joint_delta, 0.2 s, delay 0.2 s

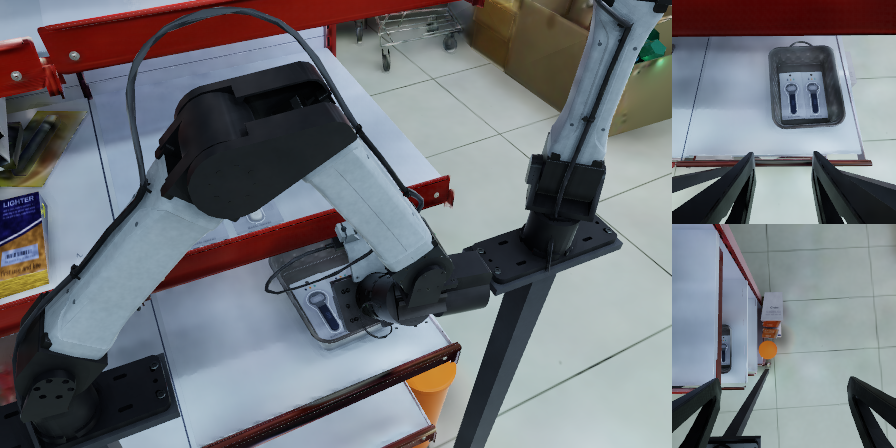R joints -40 91 111 -88 -17 -37, 277 -481 647, 46 0 -89, 0 -100 0, 98. L joints -96 134 75 -38 -44 -99, 79 -60 281, 69 1 -72, 1 -100 -1, 45. Camera -377 169 915, 66 -29 -70, -40 -92 0

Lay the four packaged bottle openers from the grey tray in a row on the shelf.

L503615556556507497501
